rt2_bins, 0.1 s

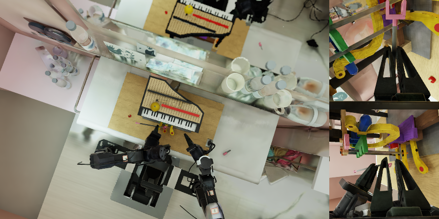R 298 -91 220, 60 72 -35, -2 -43 -90, 8. L 285 72 191, 79 2 -61, -60 21 -77, 5. Camera 329 46 1296, 6 2 -100, 36 -93 0

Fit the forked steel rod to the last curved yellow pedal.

0 128 128 128 128 128 128 236 129 120 122 138 127 120 255
